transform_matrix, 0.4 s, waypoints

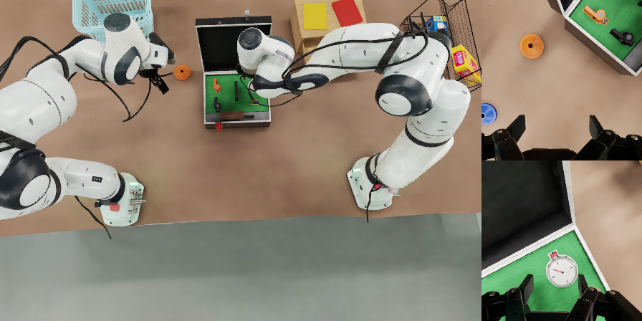R 403 -60 120, 13 -6 -99, -48 -88 -1, 65. L 362 309 216, 0 -1 -100, -79 -61 0, 89. Camera -156 16 1217, 20 0 -98, -6 -100 -1
right matrix: 0.868 -0.481 0.126 0.403 -0.478 -0.877 -0.056 -0.060 0.137 -0.012 -0.990 0.120; gripper: 0.065
left matrix: 0.609 -0.793 0.000 0.362 -0.793 -0.609 -0.005 0.309 0.004 0.003 -1.000 0.216; gripper: 0.089

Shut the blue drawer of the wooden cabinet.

right matrix: 0.921 -0.337 0.198 0.366 -0.326 -0.942 -0.083 -0.120 0.214 0.012 -0.977 0.161; gripper: 0.064
left matrix: 0.610 -0.792 -0.001 0.362 -0.792 -0.610 -0.005 0.309 0.003 0.003 -1.000 0.216
